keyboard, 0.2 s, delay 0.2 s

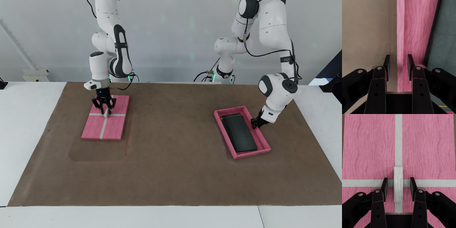R -365 855 619, 0 89 -46, -100 1 1, 42. L 541 863 542, 0 100 0, -98 0 -22, 29. Camera 894, 3 81 58, 100 -3 0

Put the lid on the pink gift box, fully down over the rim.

L> f1 x1
